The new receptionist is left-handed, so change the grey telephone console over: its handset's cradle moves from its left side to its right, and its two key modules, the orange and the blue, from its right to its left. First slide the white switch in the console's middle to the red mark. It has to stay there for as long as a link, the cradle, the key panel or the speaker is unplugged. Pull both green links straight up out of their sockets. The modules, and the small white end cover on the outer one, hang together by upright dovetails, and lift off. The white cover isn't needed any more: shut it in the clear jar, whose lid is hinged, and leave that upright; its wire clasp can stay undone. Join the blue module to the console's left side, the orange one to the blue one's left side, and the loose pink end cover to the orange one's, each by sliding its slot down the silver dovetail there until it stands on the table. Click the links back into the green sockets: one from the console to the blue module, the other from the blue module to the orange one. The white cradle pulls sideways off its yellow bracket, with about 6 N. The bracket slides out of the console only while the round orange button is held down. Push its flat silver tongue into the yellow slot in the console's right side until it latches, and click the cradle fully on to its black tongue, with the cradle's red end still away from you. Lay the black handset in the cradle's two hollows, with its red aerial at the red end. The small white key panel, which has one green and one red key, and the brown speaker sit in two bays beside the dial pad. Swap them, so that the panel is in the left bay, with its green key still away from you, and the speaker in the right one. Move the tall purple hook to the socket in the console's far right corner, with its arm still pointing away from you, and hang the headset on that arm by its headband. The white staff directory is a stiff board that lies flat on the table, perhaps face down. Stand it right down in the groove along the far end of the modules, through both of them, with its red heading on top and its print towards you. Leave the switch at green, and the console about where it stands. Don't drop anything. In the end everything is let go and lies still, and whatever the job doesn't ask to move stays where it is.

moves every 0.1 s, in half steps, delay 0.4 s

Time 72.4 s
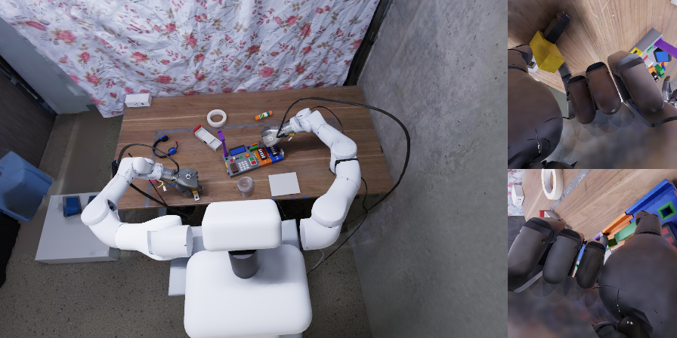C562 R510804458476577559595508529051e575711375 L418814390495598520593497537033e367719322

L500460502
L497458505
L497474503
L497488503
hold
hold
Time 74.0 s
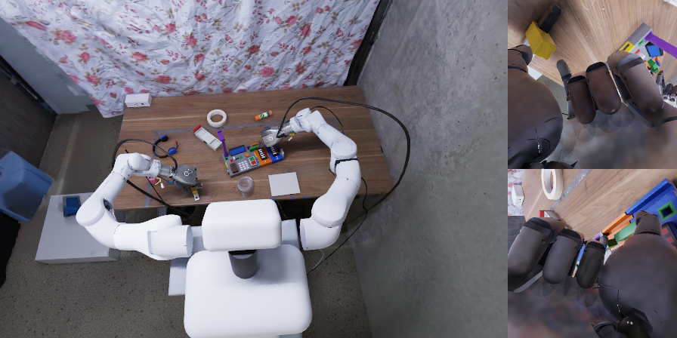C562 R510804458476577559595508529051e574711375 L418806390495598520593497537033e366716321

R501518496
R503520495
R501516494
R501514496
R503512497
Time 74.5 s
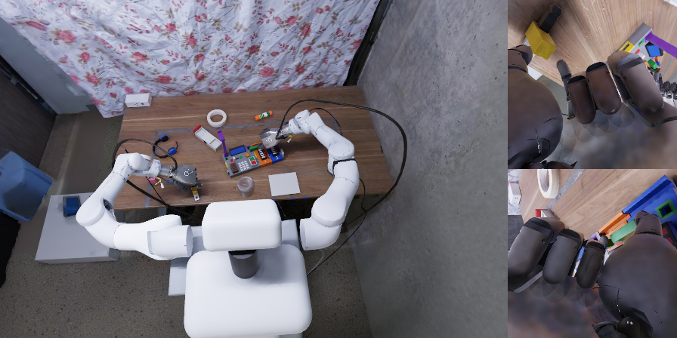C562 R509807458476577559595507530051e573713375 L418806390495598520593497537033e366716321

R503508497
R503508495
R503508495
R503508495
R503508495498500500494
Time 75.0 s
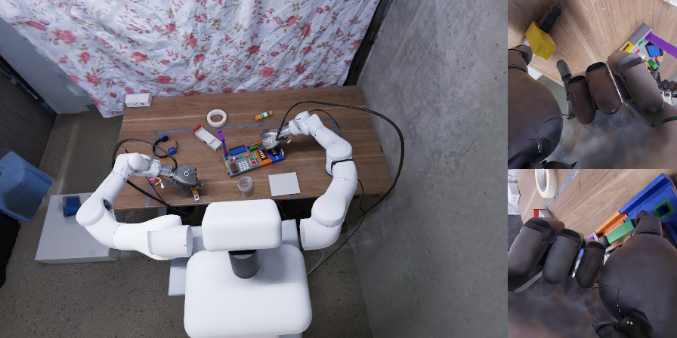C562 R509809458475577559595508530051e571714375 L418806390495598520593497537033e366716321

R503508495498500500494
R503508497
R501506496
R501506496
R503506497
R503506497
R503506497
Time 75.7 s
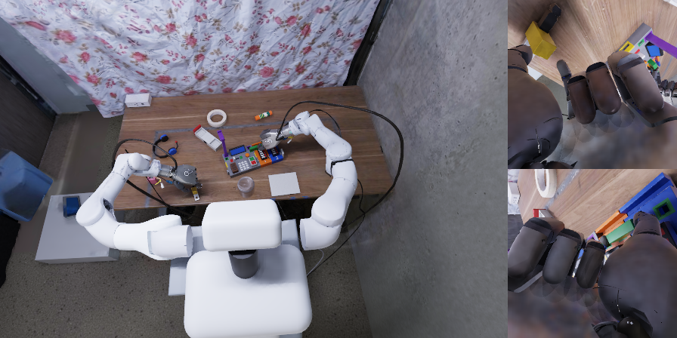C562 R509809457475577558595508530048e571714375 L418806390495598520593497537033e366716321

R503506497499500498460
R501506496499500498460
R503506497500500500460
R503506497500500500460
R503506497498500500460
R503506497
R503506497
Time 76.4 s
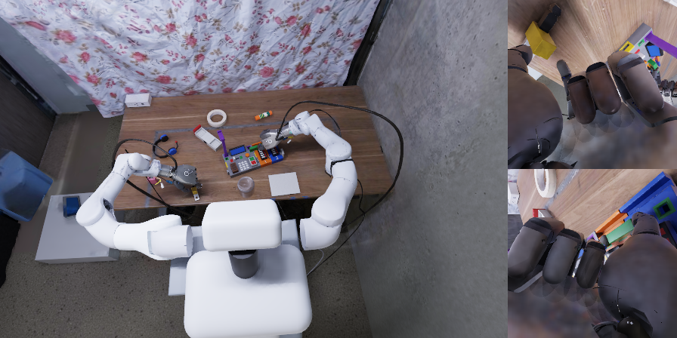C562 R509809457475577558595508530045e571714375 L418806390495598520593497537033e366716321

R503506497
R503506497
R503506495
R503506495
R503506497
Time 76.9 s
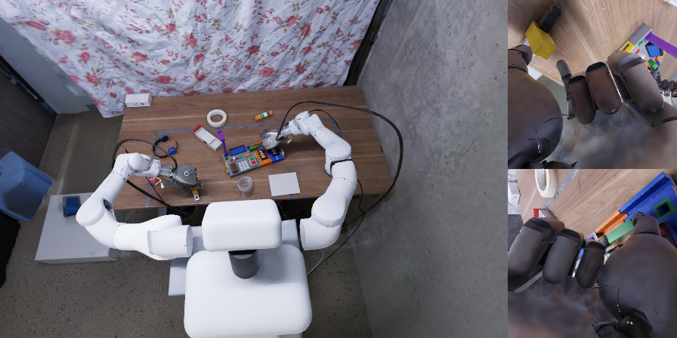C562 R509809457475577558595508530045e571714375 L418806390495598520593497537033e366716321

R503506497
R503506495500500498514
R503506495500500498506
R503506495
R503506497
R503506497
R503506497
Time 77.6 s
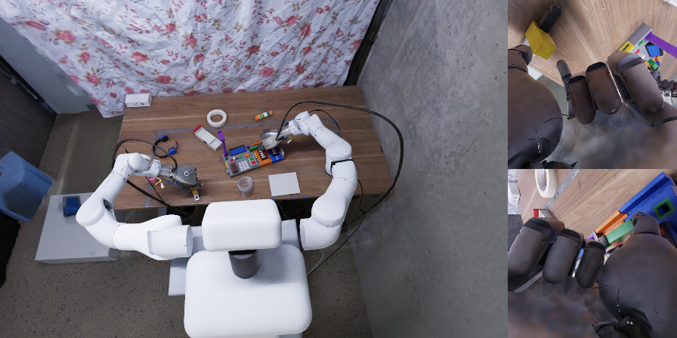C562 R509809457475577559595508530045e571714375 L418806390495598520593497537033e366716321

R503506495
R503506495
R503506497
R503506497
R503506497
R503506497
R503506495498500500460
R503506495498500500460
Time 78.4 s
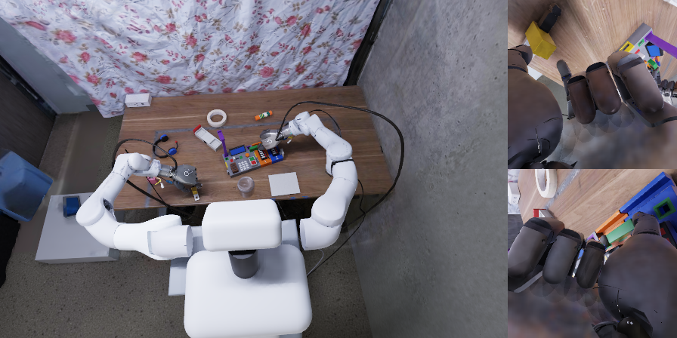C562 R509809457475577559595508530046e572714375 L418806390495598520593497537033e366716321

R503506497498500500460
R503506497498500500460
R503506497499500498460
R503506497
R503506497
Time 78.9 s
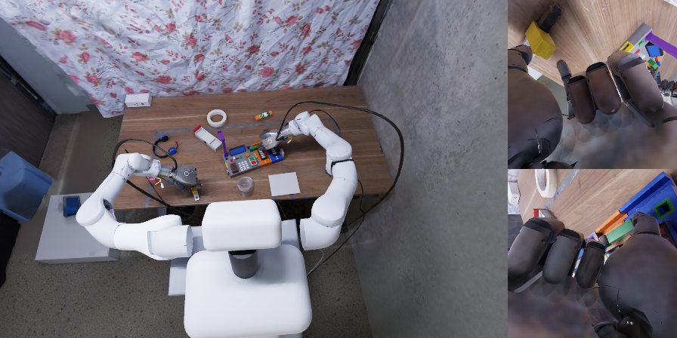C562 R509809457475577559595508530045e571714375 L418806390495598520593497537033e366716321

R503506497
R503506497
R503506497
R503506497
R503506497
R503506497
R500500498
R499494498
R498492500
R498488500
R498482501
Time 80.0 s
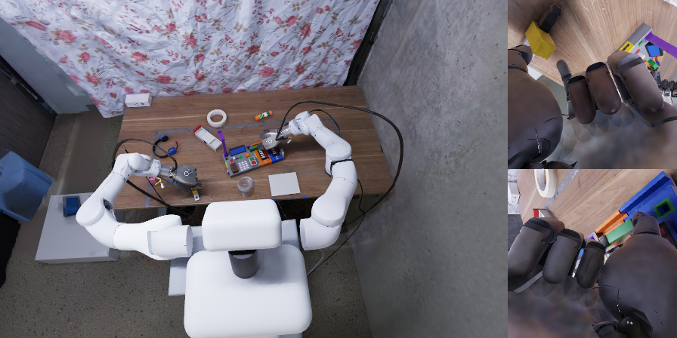C562 R509809457475577558595508530045e571714375 L418806390495598520593497537033e366716321

R497482503
R495478505
R494476507
R494476507
R494476507
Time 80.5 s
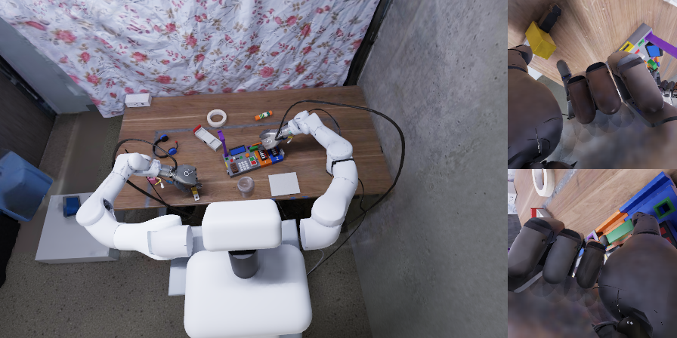C562 R509808457477578557595506530045e572713375 L418806390495598520593497537033e366716321

R496474507
R496476507
R496480507
R495484505
R495486505
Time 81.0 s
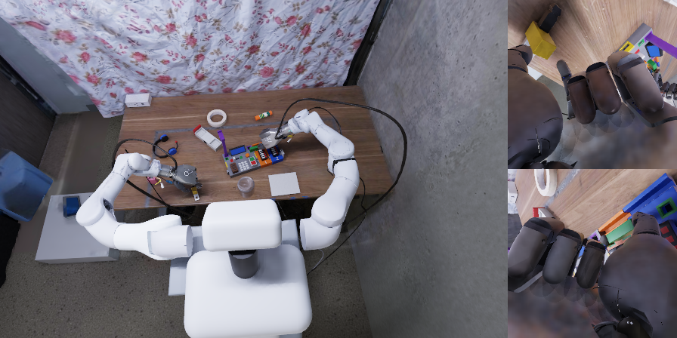C562 R509806457477579557595506530045e573712375 L418806390495598520593497537033e366716321

R494488507
R496488507
R494488507
R495488505
R497492503
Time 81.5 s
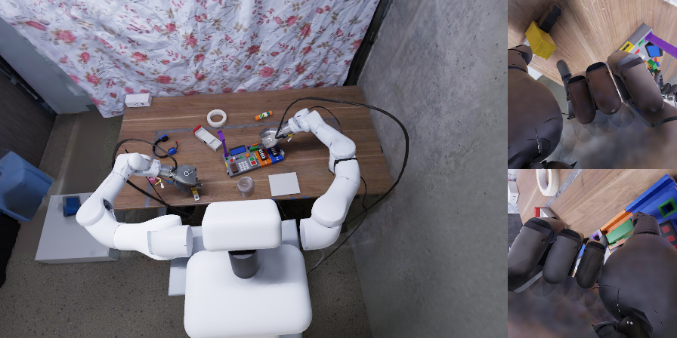C562 R509805456477579557595506530045e574711375 L418806390495598520593497537033e366716321

R500496502
hold
hold
R506480501500502502490 L525492514499488498500
R510462500500504502490 L551482528497478495500
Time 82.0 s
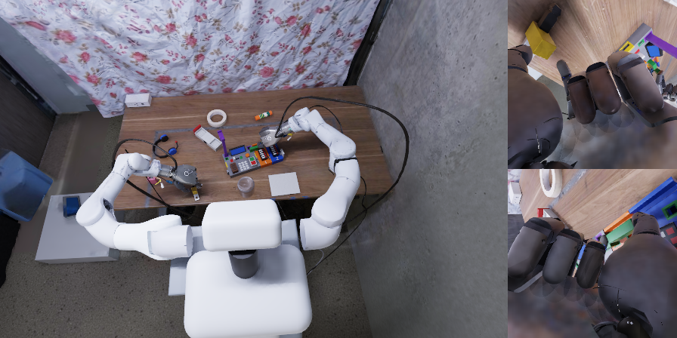C562 R509803457476578558595507530045e574710375 L418806390495598520593497537033e366716321

R510464502 L539486526500484498500
R512478503497510503490 L539488526500484498509
R518488502493520504490 L553484529497478495509
R524494502491520504490 L554484531497478495500
R525496500491520504490 L554488531499478496506
R527496500491524504490 L558490532499474496505
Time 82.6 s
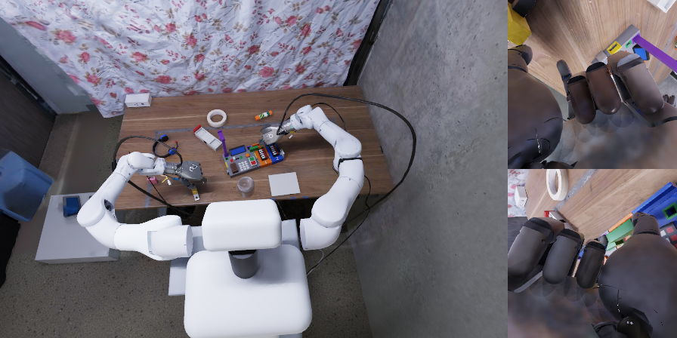C562 R510798458477578558596509527045e578708374 L426803394495598518587495549035e366717320

R525496498491522504490 L555494527497478495500e510530492
R525498498491522504490 L558498526497478495506e514540493
R527498500488524505490 L564496534497474493506
R527500498489520504490 L558498526499478494500
R527502500491520504490 L558500526499478494506
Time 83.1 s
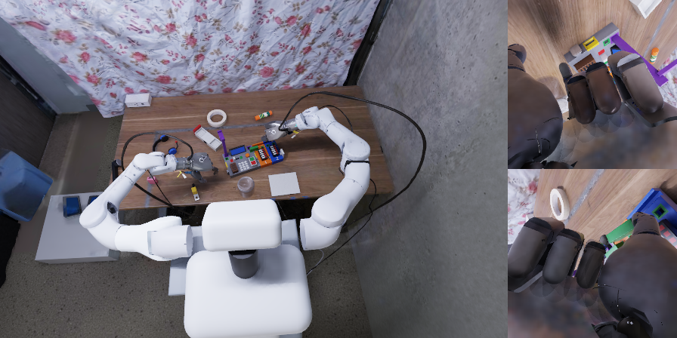C562 R516795459484581556599514507045e584707371 L440799403496599514574493567045e367720320

R527502500491524504490 L565500530497474493506
R527504498491522504490 L561498527497478493500
R525504498491520504490 L562498525497478493506
R527506498489522504490 L565500530496474493505
R525506498489520504490 L564502523496478493500
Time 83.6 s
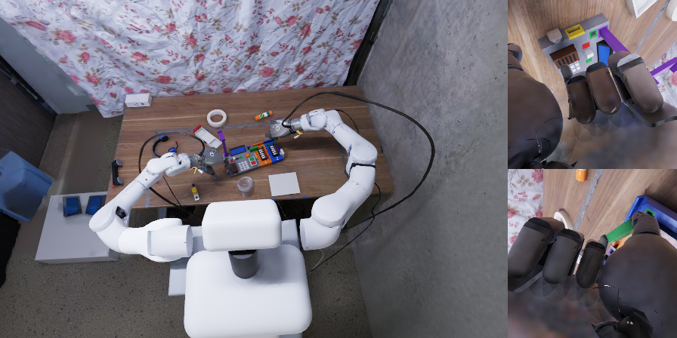C562 R522793460492585552597519485045e589707368 L453799411497599512557492582054e371729319

R525506498491522504490 L564502525497478493506
R527506500491524504490 L565500530497476493506
R527506498491520504490 L564498523498480491500
R525506500491520504490 L564500525497478493506
R527504500491524504490 L565502530496474493506
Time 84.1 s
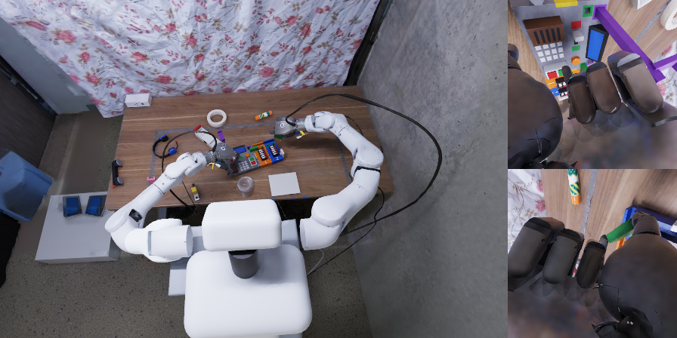C562 R529793461498589545591521464045e593708365 L467799419500600509537491593061e379740321

R525506500491522504490 L566500524496478493500
R527506500491520504490 L564502525496478493506
R527506500490522506490 L567502530496474493506
R525504500491520504490 L562502525497478493500
R525506500491522504490 L564506525497478493500
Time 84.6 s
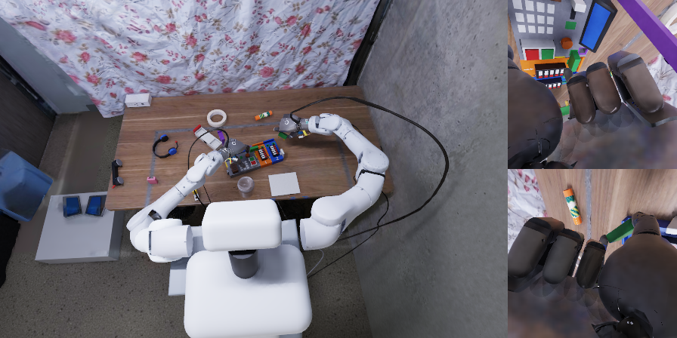C562 R535793462502593538580521444045e597708361 L482799427503600508515492599069e393751325

R524504502491524504490 L564514532495476495500
R525506500491520504490 L564514525495478495500
R525506498491520504490 L561516527497478495500
R527506500489522504490 L563522529497476493500
R525506500491522504490 L563522527496478493500
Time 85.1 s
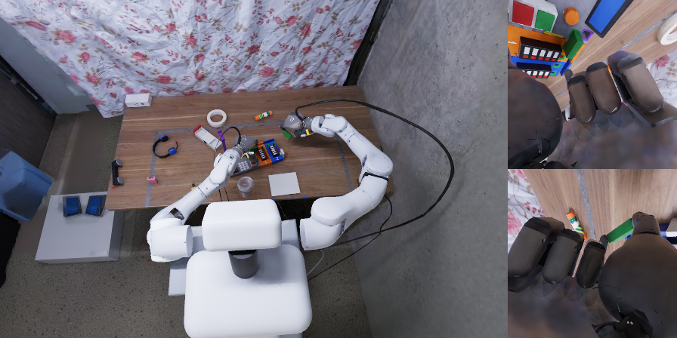C562 R541793463504596529566519427045e599709358 L496800435507600507492494600074e411759330

R524506502491524504490 L561522529495478495500
R529510499488526505490 L560522533497476495500
R521510499491518504490 L546516521499482498500
R527514500491522504490 L521510507498492500500
R533518502488530505490 L503502503
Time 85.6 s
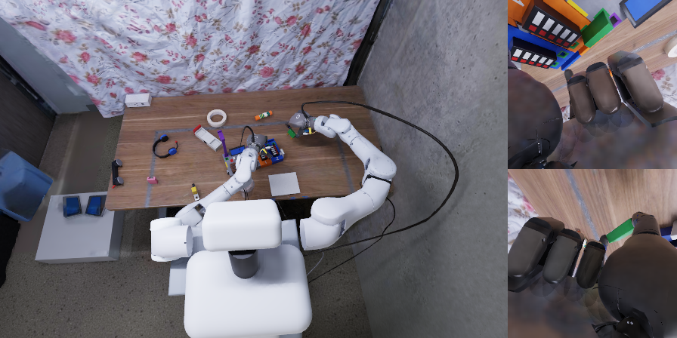C562 R548794464505598520549515414045e601709355 L511804443512599506471498596074e433760335

R525516500491518502490
R517516498493514503490
R516516500491518504490
R519518498491518504490
R513514499495512503490
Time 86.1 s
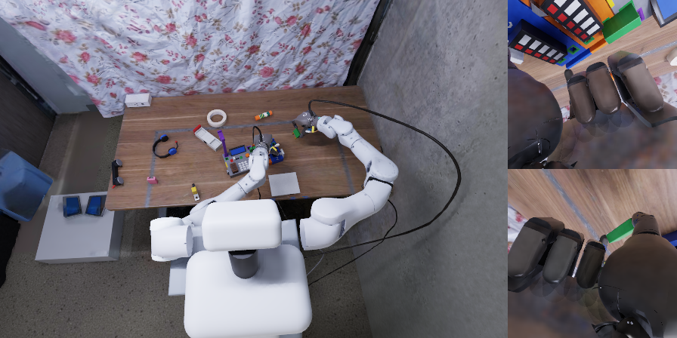C562 R555796465504599510528509404045e603710353 L518807446513599506462500592074e447757337

R511512498496510501490
R511512498493510503490
R508512500495510503490
R510512500496512501490
R511514498496510501490
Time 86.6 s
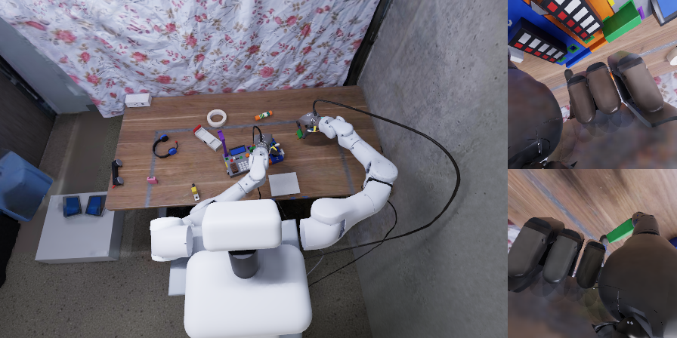C562 R559798465502600505515504401045e603711353 L518807447513599506462500592074e447757337

R501508496
R499506498
R499504498
R499504498
R497504497
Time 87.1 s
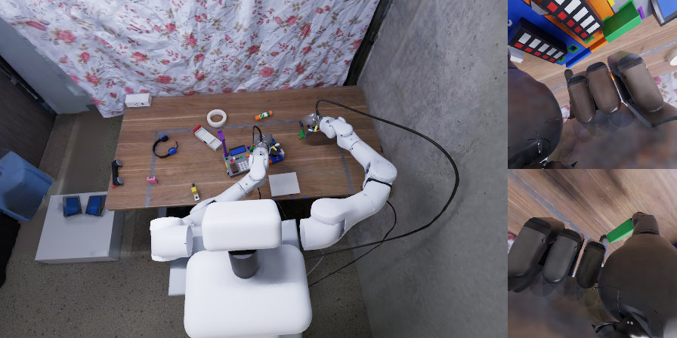C562 R562800466500600501505501400045e602712353 L518807447513599506462500592074e447757337

R497504497
R497502497
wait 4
L500512500500502500500
L500522498500504500500
L501528494
L499524494498504501500
L499520496
L498518500
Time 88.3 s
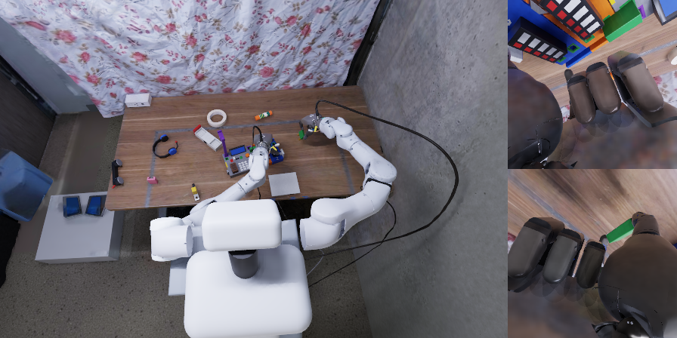C562 R562801466500600501505501400045e602712353 L518808447513599506462499593074e447757337

L496518499
L500514498
L503510497
L502510499
L500508498
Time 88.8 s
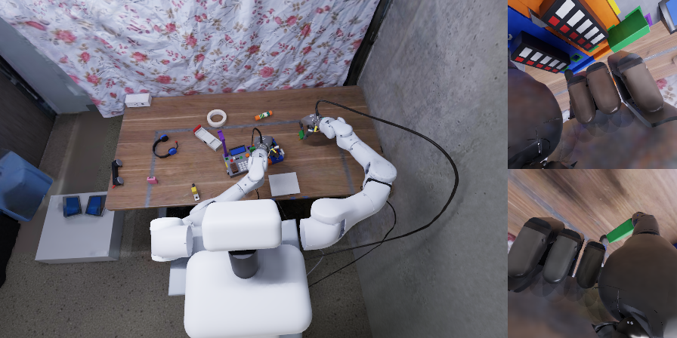C562 R562801466500600501505501400045e602712353 L518812446512599505464499593074e447757337

L501504496
L503502497500500498460
L502502499500500498460
L500502498500500500460
L500502498500500500460
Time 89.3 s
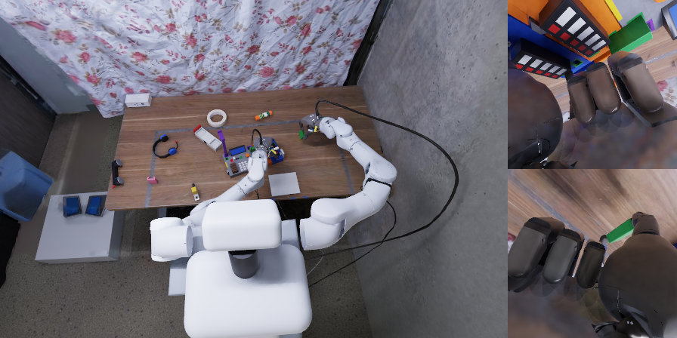C562 R562801466500600501505501400045e602712353 L518814446512599505464500593074e447757337

L500502498500500500460
hold
hold
hold
hold
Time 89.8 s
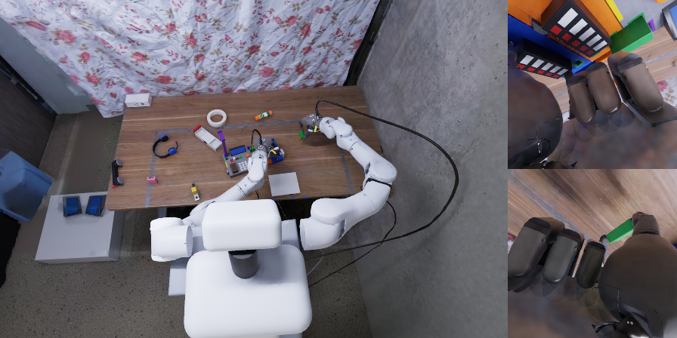C562 R562801466500600501505501400045e602712353 L518814446513599505464500593064e447757336

L500496498
L502490500
L501488502
L503482503
L503478505
L503476507
L502474509
L502474509
L502476509
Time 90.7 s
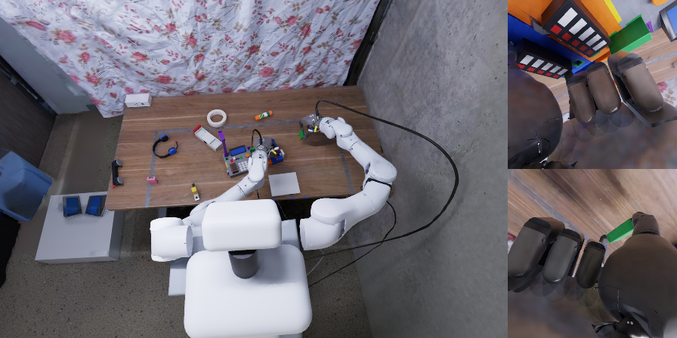C562 R562801466500600501505501400045e602712353 L518814445513599504464501593064e447757336

L502474509
L500474508
L502476509
L502482509
L500486508
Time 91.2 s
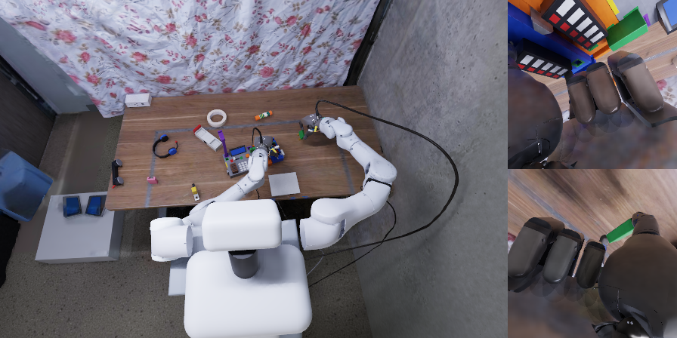C562 R562801466500600501505501400045e602712353 L518811445513599504464501593064e446757337

L500486508
L500486508
L501490506
L499494504
hold
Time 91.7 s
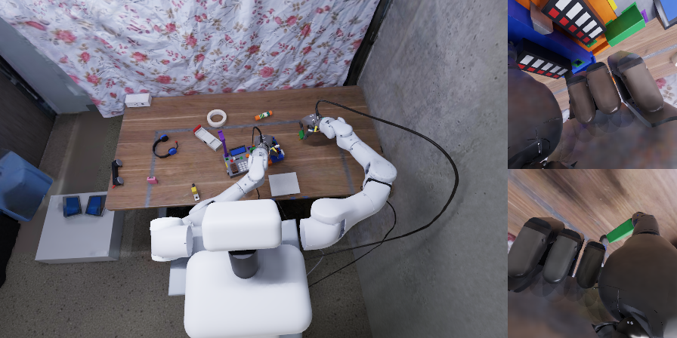C562 R562801466500600501505501400045e602712353 L518809445513599504464501593064e446757337

hold
hold
hold
L498472500
L498446500
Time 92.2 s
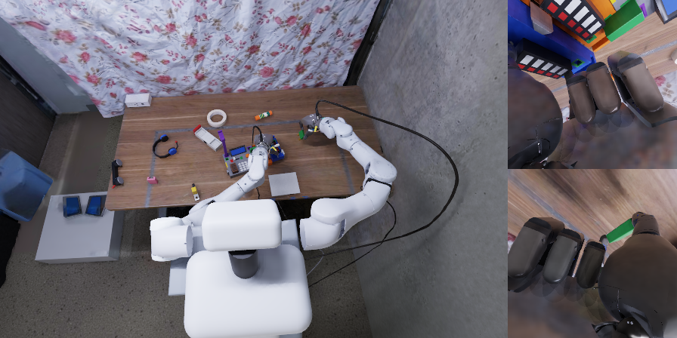C562 R562801466500600501505501400045e602712353 L518807446513599505464500593064e445757338

L492440492
L484450480
L467468466
L457476455
L456482453
L456484453
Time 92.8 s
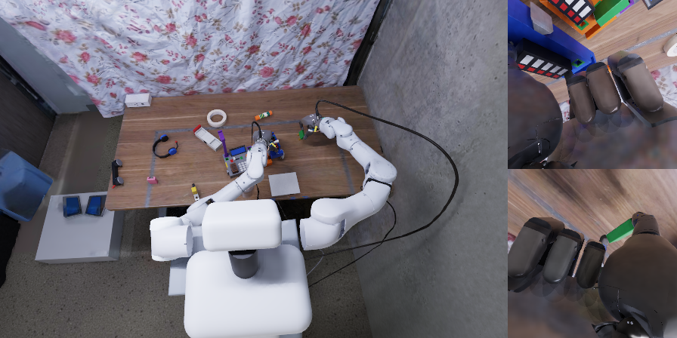C562 R562801466500600501505501400045e602712353 L516798445513599505464499593064e442757338

L452482452
L449484453
L444486458
L440490459
L437492461500498500490
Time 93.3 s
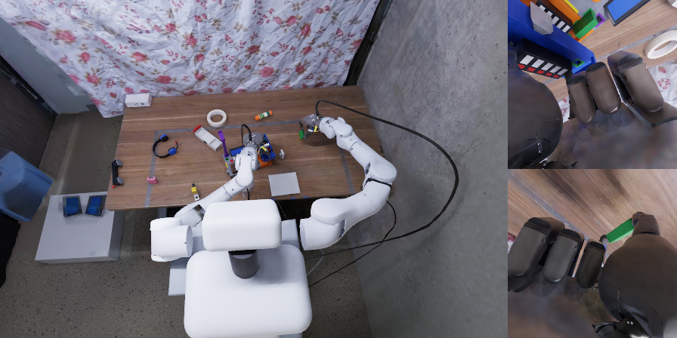C562 R562801466500600501505501400045e602712353 L505791436513599506464499593064e430760334

L436496464
L434500466
L432500467
L431500469
L431502469498498500490
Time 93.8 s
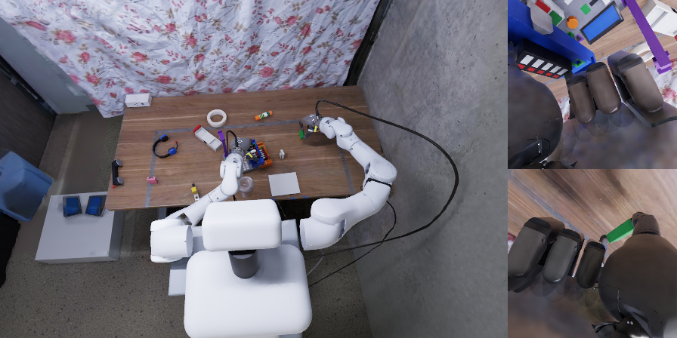C562 R562801466500600501505501400045e602712353 L490787426513599506464499593064e415762325

L431502469
L431500471
L429500471
L427502470
L427512477500496500490
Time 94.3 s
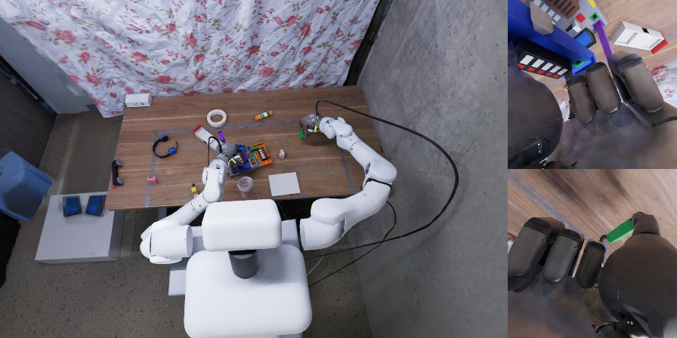C562 R562801466500600501505501400045e602712353 L474787418513599505463500593064e401760315

L424520482
L444520485e459468464
L460534505e479484483
L475546519
L477552519
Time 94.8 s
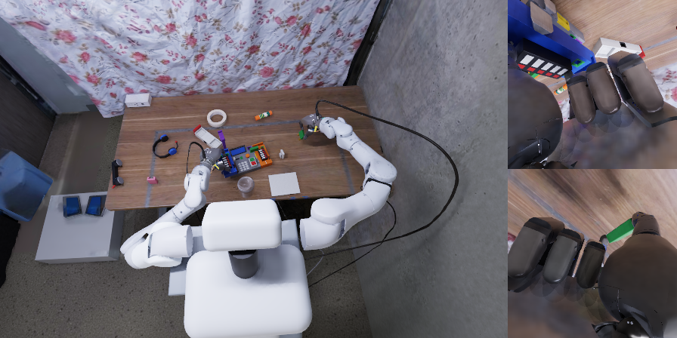C562 R562801466500600501505501400045e602712353 L457788412514599506463500593064e388754304

L485534511
L491528510
L495528513
L497528512
L500524510
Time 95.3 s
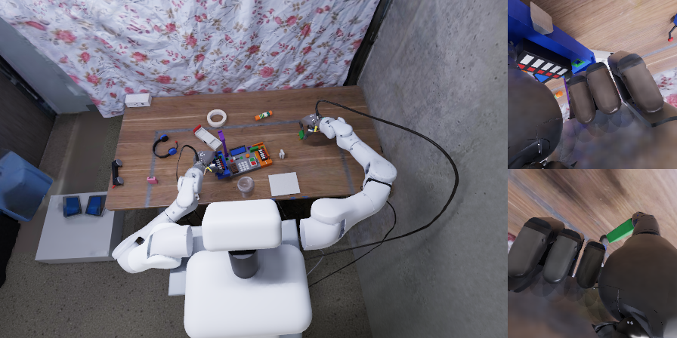C562 R562801466500600501505501400045e602712353 L449796415513599506462499592064e384751299

L501520506
L499518506
L501518506
L501516506
L501516504
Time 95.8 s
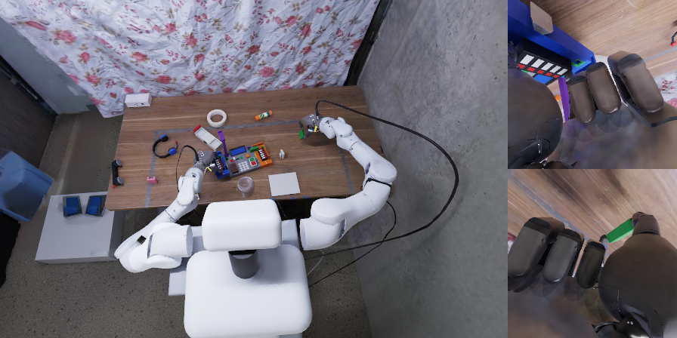C562 R562801466500600501505501400045e602712353 L448801418513599506462499592064e385752300

L501512502
L502508499
L503504497
L503504497
L503504497
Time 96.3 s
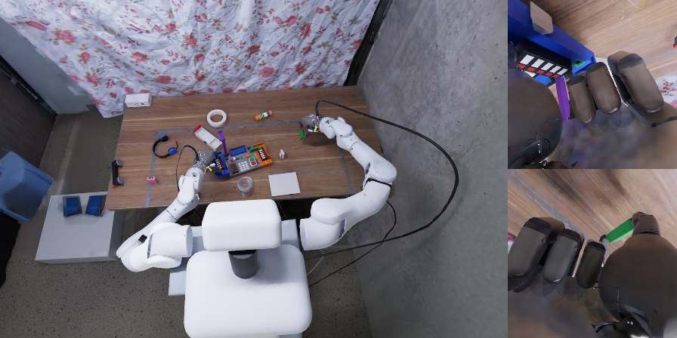C562 R562801466500600501505501400045e602712353 L447804420513599506462499592064e386753301

L503504497
L500504498
hold
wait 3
L498500500500500502490
L498502500499502504490
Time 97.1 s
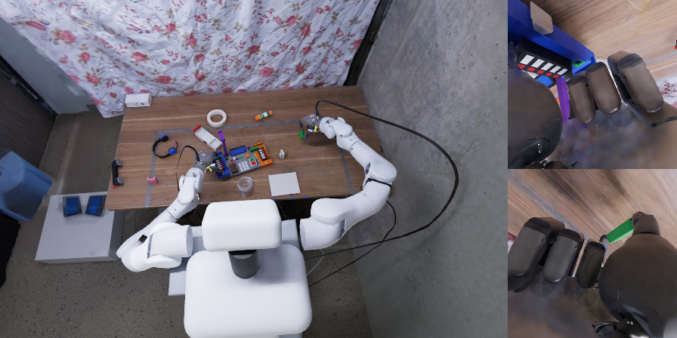C562 R562801466500600501505501400045e602712353 L448805419513599505462500592064e386753301

hold
L498502500501502504490
L498504500
L499506498499502504490
L498508500
L500508500
L500512500
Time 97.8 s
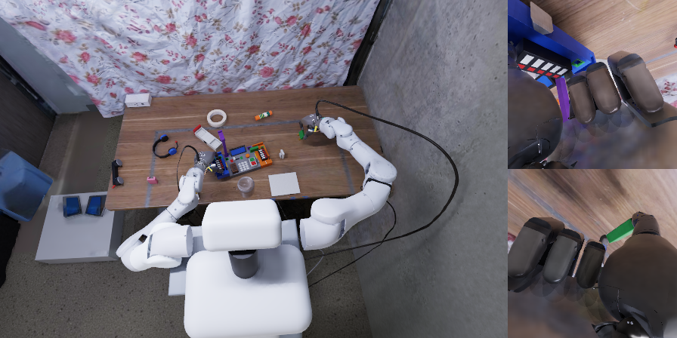C562 R562801466500600501505501400045e602712353 L447805419511599505463499593064e386753301

L500512500
L500514498
L500516498
L500518498
L499522498
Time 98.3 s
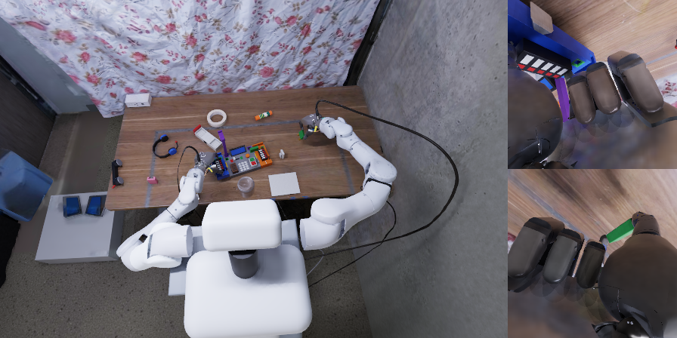C562 R562801466500600501505501400045e602712353 L447807419510599505463499593064e386753301

L499514498
L500514498498502501490
L502516500498506501490
L502516500
L498514500
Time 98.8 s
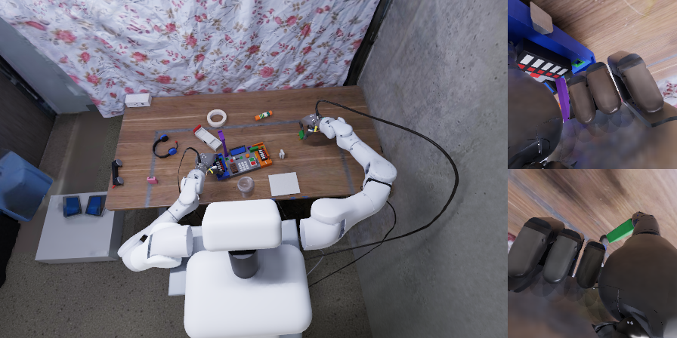C562 R562801466500600501505501400045e602712353 L447810420510599506463498593064e387754301

L500516500
L500514500500502500490
L500508498
L500504498
L501504496
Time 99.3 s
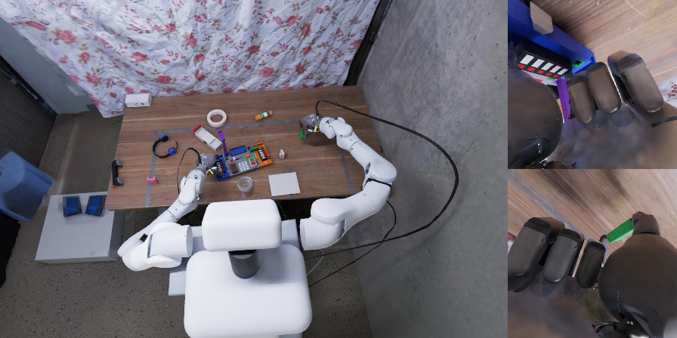C562 R562801466500600501505501400045e602712353 L447813420510599505466499594064e387754302

L501504496
L501504496
L500504498
L500504498
L500504498
L500502498500500500518
L500498500500500500518
L500498500500500500514
L497496503
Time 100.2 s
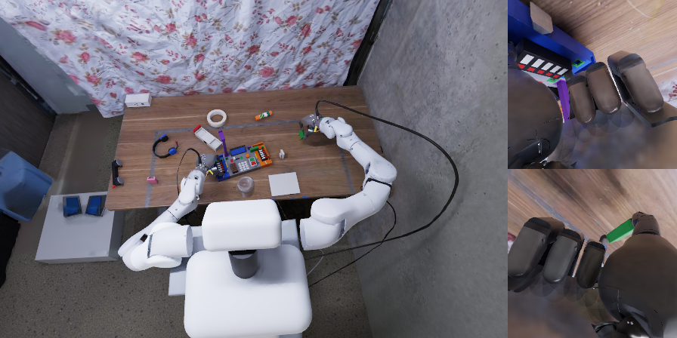C562 R562801466500600501505501400045e602712353 L447814420510599505466499594064e387754302

L499496504
L499496504
L497496503
L497496503
L497496503
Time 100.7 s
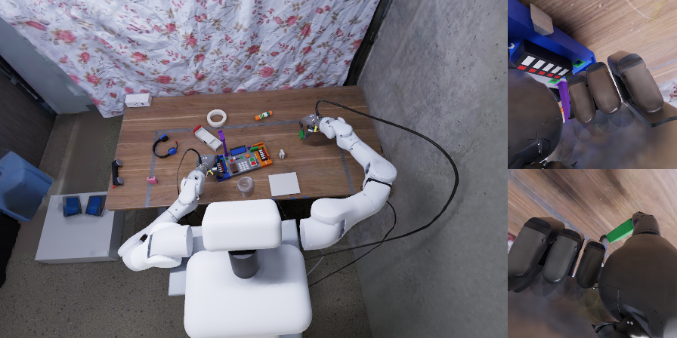C562 R562801466500600501505501400045e602712353 L447814420510599505466499594075e387754302

L500496502
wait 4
L500472502
L499444504
L503448523505496489489
L503468538508494475489
L502486546509492469482
L494490550510490467487
L495496530505492481500
L492498527504492484487
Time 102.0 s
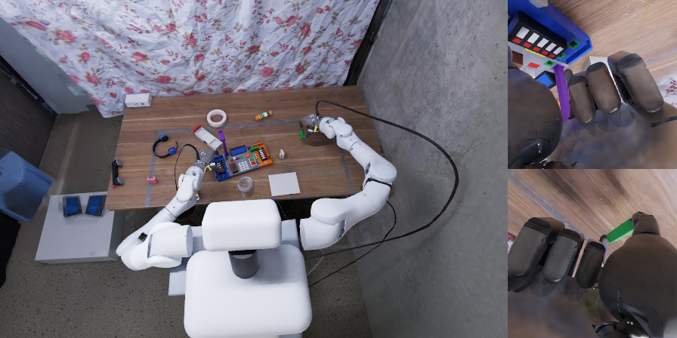C562 R562801466500600501505501400045e602712353 L448805423516598507465499594069e386753302

L503496530505494479486
L499498529503494478500
L497500520501496486500
L497498520502496490500
L500496516502496490500
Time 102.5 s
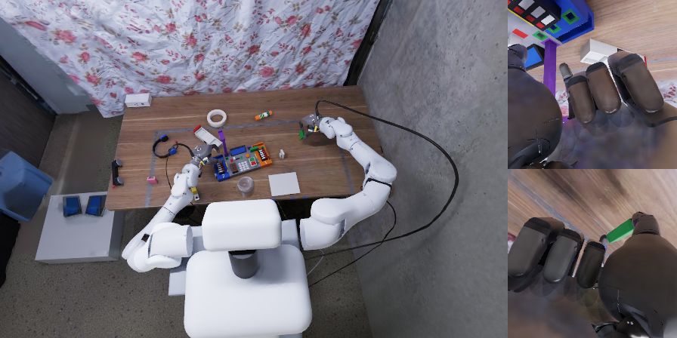C562 R562801466500600501505501400045e602712353 L449802432537592514459502591040e390756302

L501496515503498488500
L501498515503498488500
L498498516502496490500
L501498515502496490500
L502498509
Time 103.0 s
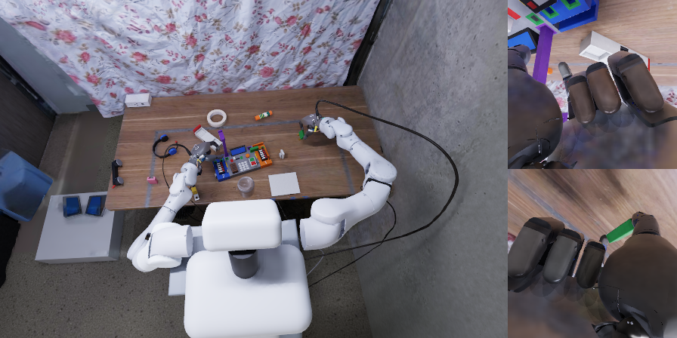C562 R562801466500600501505501400045e602712353 L449802437548586518457505590037e393758303

hold
hold
hold
L513504507
L522506509
